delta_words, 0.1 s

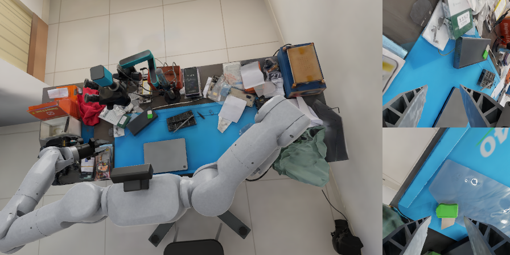R 191 1116 138, 25 94 24, -69 0 72, 38. L -576 1042 186, 57 74 36, 52 -67 53, 39. Camera 1143, -13 96 25, 99 14 0

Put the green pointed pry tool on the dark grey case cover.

R right 3 down 12 away 1 tipaway 0 close 1 L right 0 close 1
